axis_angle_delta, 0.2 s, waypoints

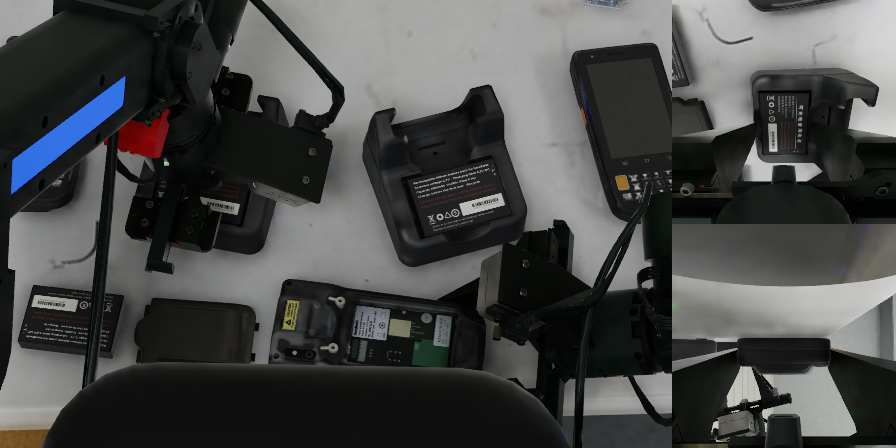R 375 -67 16, 12 89 -45, -99 13 -1, 68. L 487 115 48, 22 -4 -97, 96 -19 22, 55. Camera -9 4 849, 50 1 -87, 2 -100 0

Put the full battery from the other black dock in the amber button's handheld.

right position: 0.0 0.0 0.0; rotation: 0.90 -0.25 -0.36 0.1; gripper: 2.7
left position: 0.2 -0.1 -0.1; rotation: 0.15 0.02 0.99 0.8; gripper: 5.6
